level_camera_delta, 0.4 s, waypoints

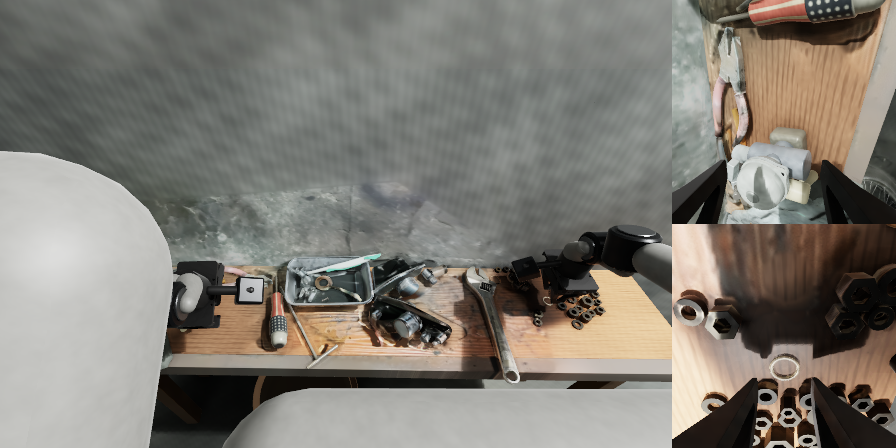R 476 637 406, 5 100 -1, 2 1 100, 33. L -228 530 327, -1 91 42, 3 42 -91, 59. Base. Camera 671, -1 71 70, 100 1 0

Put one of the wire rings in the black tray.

R503512500500500500501 L500500500500500500501
